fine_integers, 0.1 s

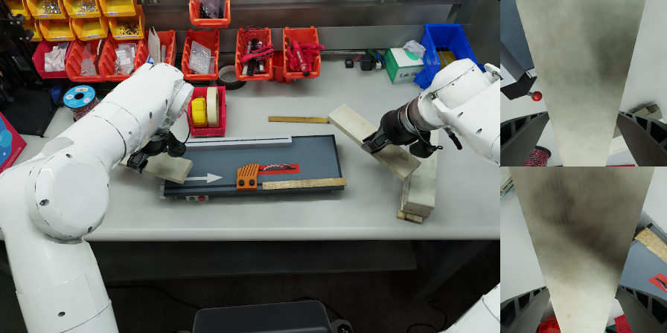R 551 -294 145, 39 25 -89, -58 81 -3, 61. L 562 263 111, 16 38 -91, -92 40 0, 61. Camera -19 0 874, 57 0 -82, -5 -100 -4
55088,-29427,14490,-8250,25409,1678,6102,56174,26276,11146,-15175,23195,3296,6093

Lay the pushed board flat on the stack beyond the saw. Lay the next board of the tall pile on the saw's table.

54237,-31802,14354,-6104,25951,1152,2052,55937,22376,11033,-16934,22118,3663,2017
